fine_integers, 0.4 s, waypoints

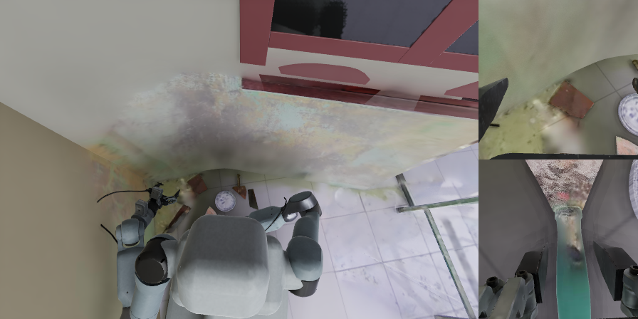R 157 78 20, 13 31 -94, 93 -37 0, 41. L 287 336 358, 76 -21 -61, -25 -97 2, 101. Camera 71 -17 1433, 34 2 -94, 8 -100 1
15706,7797,1958,-24191,-16333,-4215,4125,28676,33584,35775,26918,-3202,13145,10140

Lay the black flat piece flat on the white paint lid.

17114,6091,7484,-24462,-15896,-4362,4186,28676,33584,35775,26918,-3202,13145,10140
